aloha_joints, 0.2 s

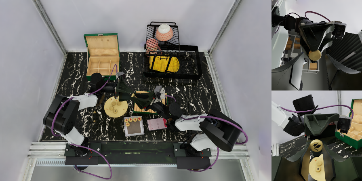R joints 49 81 19 81 -10 16, 219 10 239, 47 82 33, 88 -42 -20, 25. L joints -22 94 41 57 75 -107, 232 30 234, -11 -99 1, 23 -2 97, 44. Camera -163 -6 950, 51 1 -86, 0 -100 -1
[-0.379, 1.649, 0.711, 1.000, 1.309, -1.868, 0.53, 0.862, 1.408, 0.330, 1.419, -0.175, 0.283, 0.29]

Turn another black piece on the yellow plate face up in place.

[-0.329, 1.667, 0.714, 1.029, 1.353, -1.884, 0.53, 0.857, 1.377, 0.312, 1.403, -0.177, 0.291, 0.19]
